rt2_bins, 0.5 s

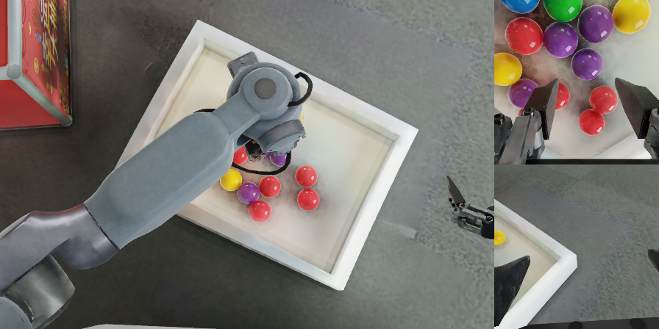R 310 -340 240, 79 21 -58, 27 -96 1, 101. L 357 -48 105, 1 -9 -100, 46 -88 9, 51. Camera 122 -8 1188, 19 1 -98, 4 -100 0

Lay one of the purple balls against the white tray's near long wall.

0 128 128 128 128 128 128 0 128 125 126 129 130 130 129
